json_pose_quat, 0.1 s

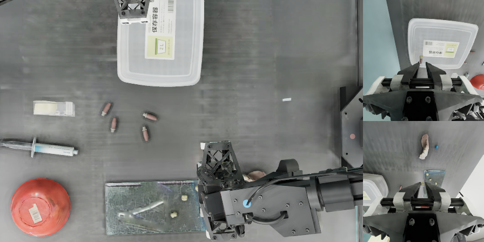R -86 -99 107, -1 1 -100, -100 -5 1, 10. L 251 27 118, -1 -10 -100, -100 -4 2, 17. Camera 16 12 859, 1 -8 -100, 0 -100 8
{"right": {"position": [-0.086, -0.099, 0.107], "rotation": [0.000, 0.725, -0.688, -0.005], "gripper": 0.010}, "left": {"position": [0.251, 0.027, 0.118], "rotation": [0.039, 0.720, -0.692, 0.028], "gripper": 0.017}}

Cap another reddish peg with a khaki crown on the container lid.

{"right": {"position": [-0.018, -0.112, 0.124], "rotation": [0.000, 0.662, -0.750, -0.005], "gripper": 0.000}, "left": {"position": [0.214, 0.026, 0.127], "rotation": [0.041, 0.795, -0.605, 0.021], "gripper": 0.019}}
